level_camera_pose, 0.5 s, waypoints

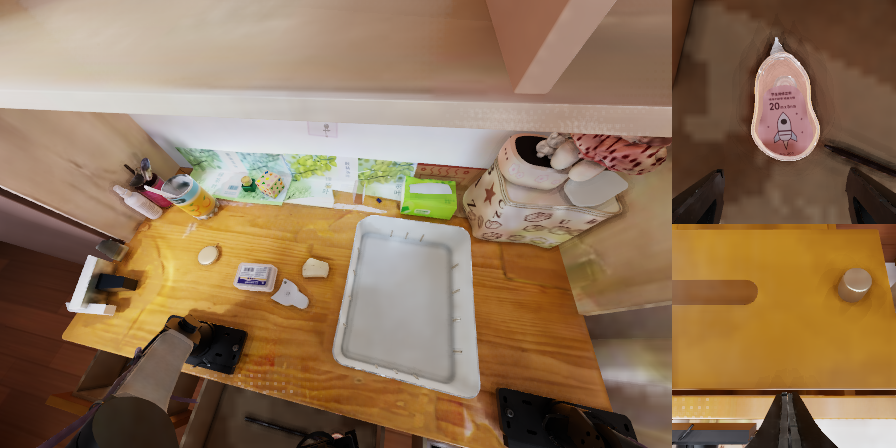R 150 579 -343, 13 70 70, -98 0 19, 0. L -63 651 -200, 2 100 -9, -97 0 -25, 63. Camera 744, -8 87 48, 100 9 0
R537645164513570570402500519000 L484663200502600491403500475063

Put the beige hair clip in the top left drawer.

L478620226508599491402510517077
